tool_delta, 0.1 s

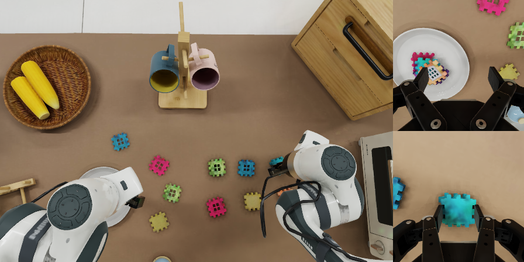R 282 896 21, -2 100 1, 94 2 34, 50. L -208 795 -57, -2 100 -1, 95 2 -30, 87. Camera 911, 1 99 15, 100 -1 0

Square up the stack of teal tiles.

R500496498500499504525 L500500500500500500501
